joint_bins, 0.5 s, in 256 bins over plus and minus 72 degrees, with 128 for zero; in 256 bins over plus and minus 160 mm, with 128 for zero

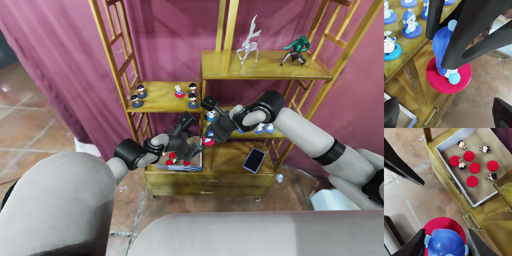R joints -20 37 -33 -129 31 69 -12, 492 -13 446, 36 51 -78, 81 -58 0, 32. L joints 9 48 -15 -138 19 32 -31, 466 32 428, 44 -78 -46, -87 -49 0, 72. Torso joints 530. Base. Camera 60 63 891, 72 -2 -70, -2 -100 1

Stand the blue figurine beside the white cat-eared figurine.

128 128 128 128 128 128 128 55 123 122 121 133 124 129 128 182 128 128 128 128
